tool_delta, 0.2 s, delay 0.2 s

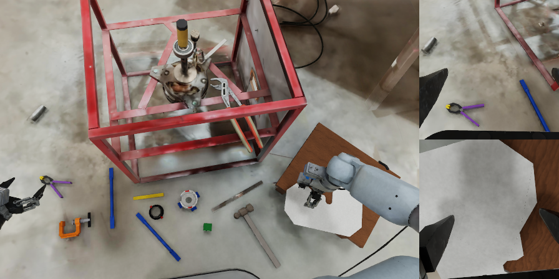R 437 1121 167, -2 99 -11, 36 11 93, 90. L -526 930 176, 16 58 80, 98 0 -20, 101. Camera 1297, 4 94 33, 100 -5 0

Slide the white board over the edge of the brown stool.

R516505503499500494499
